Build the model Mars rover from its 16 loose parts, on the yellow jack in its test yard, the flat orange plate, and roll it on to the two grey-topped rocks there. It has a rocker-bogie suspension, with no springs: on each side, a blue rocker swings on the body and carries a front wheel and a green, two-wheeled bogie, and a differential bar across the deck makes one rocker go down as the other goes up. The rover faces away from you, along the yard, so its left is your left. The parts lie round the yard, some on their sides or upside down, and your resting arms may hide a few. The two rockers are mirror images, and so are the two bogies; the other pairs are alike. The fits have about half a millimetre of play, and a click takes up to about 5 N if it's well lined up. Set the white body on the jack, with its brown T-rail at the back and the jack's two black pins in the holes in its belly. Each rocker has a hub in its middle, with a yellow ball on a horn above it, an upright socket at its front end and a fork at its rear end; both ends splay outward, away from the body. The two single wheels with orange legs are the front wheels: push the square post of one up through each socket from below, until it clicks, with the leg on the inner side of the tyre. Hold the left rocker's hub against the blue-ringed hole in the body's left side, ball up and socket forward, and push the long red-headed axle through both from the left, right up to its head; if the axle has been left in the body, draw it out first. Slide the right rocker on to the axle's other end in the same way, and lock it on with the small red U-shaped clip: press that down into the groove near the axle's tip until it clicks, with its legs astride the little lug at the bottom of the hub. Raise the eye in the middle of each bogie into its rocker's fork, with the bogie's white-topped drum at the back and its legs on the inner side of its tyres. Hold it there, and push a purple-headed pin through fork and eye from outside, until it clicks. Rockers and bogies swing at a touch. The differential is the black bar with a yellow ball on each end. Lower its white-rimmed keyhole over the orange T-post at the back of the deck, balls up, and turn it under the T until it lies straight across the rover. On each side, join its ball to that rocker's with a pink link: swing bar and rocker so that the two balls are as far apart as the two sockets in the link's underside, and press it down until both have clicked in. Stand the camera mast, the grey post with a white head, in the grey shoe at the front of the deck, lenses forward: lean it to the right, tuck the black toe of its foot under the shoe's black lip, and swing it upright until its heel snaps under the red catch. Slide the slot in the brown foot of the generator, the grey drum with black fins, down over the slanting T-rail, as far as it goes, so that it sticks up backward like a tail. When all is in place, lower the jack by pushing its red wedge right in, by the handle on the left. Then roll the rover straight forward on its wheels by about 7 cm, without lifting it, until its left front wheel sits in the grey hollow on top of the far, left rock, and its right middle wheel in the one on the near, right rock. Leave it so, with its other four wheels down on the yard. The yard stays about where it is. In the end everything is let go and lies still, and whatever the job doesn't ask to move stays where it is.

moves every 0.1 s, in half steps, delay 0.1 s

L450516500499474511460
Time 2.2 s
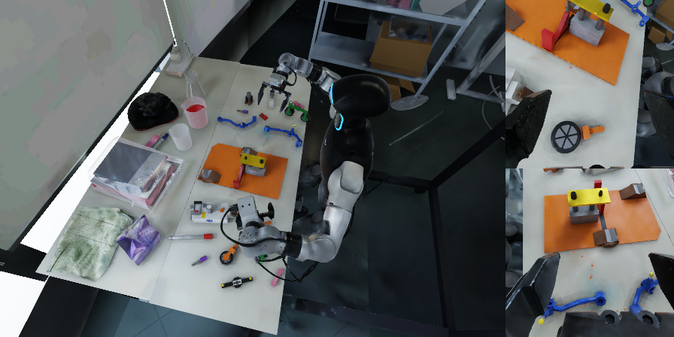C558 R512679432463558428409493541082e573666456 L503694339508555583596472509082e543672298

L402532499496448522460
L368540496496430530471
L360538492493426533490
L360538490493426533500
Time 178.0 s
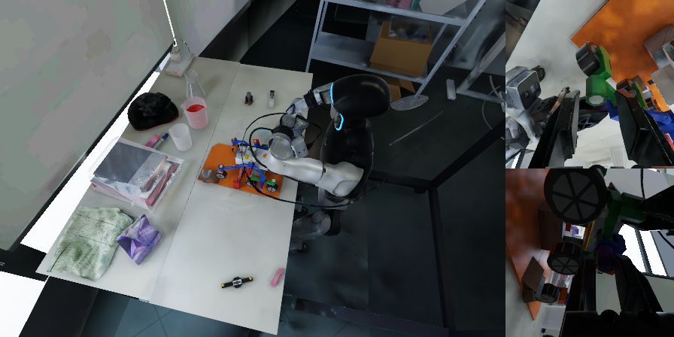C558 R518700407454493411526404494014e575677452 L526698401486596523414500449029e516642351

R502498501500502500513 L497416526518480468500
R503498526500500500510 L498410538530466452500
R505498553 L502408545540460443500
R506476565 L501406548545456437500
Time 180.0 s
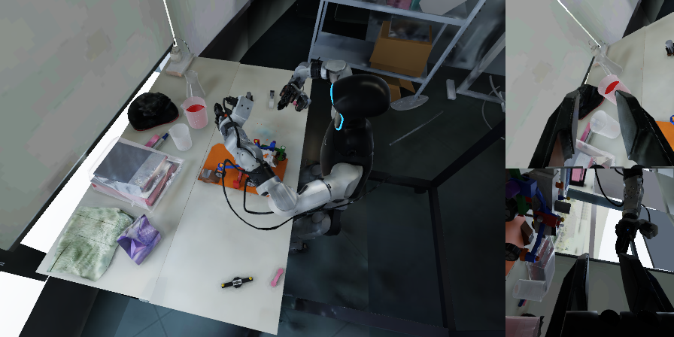C558 R523673429455491411528404495025e577655456 L472644398463516591573566518029e518649321

R500504506 L413530383527440455500
R497500505 L428542377523442458500
R499498504 L440548376520444459500
L453554372518444462500
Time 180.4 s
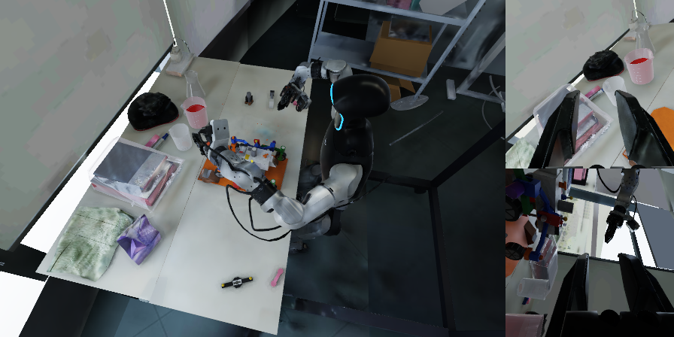C558 R523673430454493412526404495025e577655456 L456651376435519574573541554029e521651313

Re504512501 L461558372516446462500
Re504514501 L475564370514448463500
L486568371514448463500
L501574371512450461500
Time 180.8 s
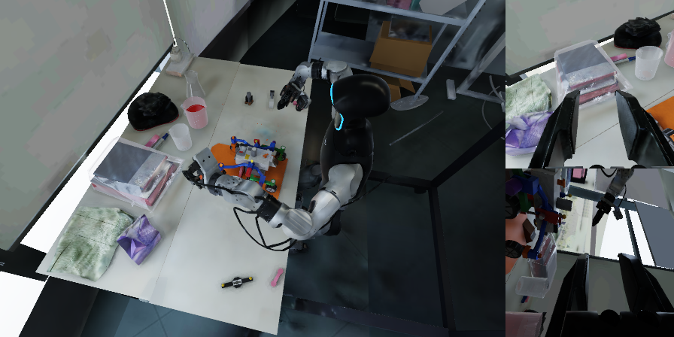C558 R523673430453492412527404494025e578656456 L449664352419532550557519580029e527653307

L512576374510452464500e535490471
L525578376509454464500e537490471
L534588378508454462500
L546592385507456460500
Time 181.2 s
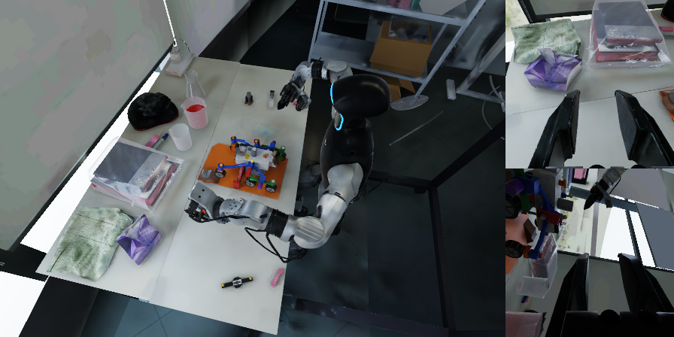C558 R523673430454493412527404494025e578656456 L451678329417549526533505594029e533652301

L554588385506456461500
L564586390504458462500
Re502514499 L574586394502458462500
Re502516499 L586586399502460462500
